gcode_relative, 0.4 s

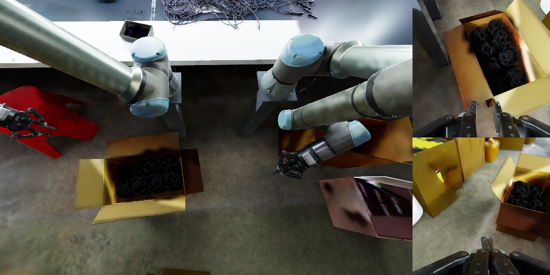R -385 -213 587, -33 66 -67, 89 45 0, 0. L -174 748 596, -13 -49 -86, -96 26 -1, 24. Camera -445 103 1296, 30 -4 -95, -4 -100 3

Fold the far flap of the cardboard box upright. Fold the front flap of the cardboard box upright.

T1 G91 G1 X13.6 Y95.9 Z-71.0 A1.9 B1.0 C-6.3 S0.0
T2 G91 G1 X-64.5 Y19.8 Z-53.1 A-4.0 B1.0 C7.2 S24.0
